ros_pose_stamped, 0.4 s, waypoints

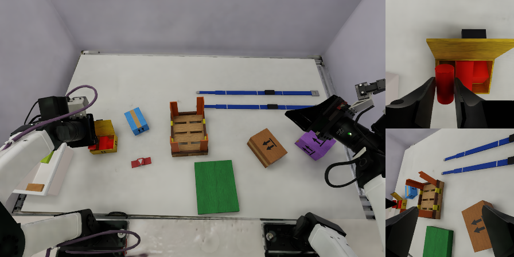R 300 -287 216, 83 47 -29, 18 -74 -65, 91. L 289 367 58, 48 7 -87, 14 -99 0, 24. Camera 9 3 706, 45 1 -89, 2 -100 -1
right_pose: {position: {x: 0.2997, y: -0.2873, z: 0.2157}, orientation: {x: -0.799, y: 0.097, z: -0.480, w: 0.350}}
right_gripper: {position: 0.0911}
left_pose: {position: {x: 0.2886, y: 0.3667, z: 0.0583}, orientation: {x: -0.965, y: -0.067, z: -0.252, w: 0.018}}
left_gripper: {position: 0.0239}

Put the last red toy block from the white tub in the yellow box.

right_pose: {position: {x: 0.2994, y: -0.2866, z: 0.2146}, orientation: {x: -0.798, y: 0.099, z: -0.481, w: 0.350}}
right_gripper: {position: 0.0917}
left_pose: {position: {x: 0.2906, y: 0.3652, z: 0.0591}, orientation: {x: -0.963, y: -0.064, z: -0.261, w: 0.018}}
left_gripper: {position: 0.0164}
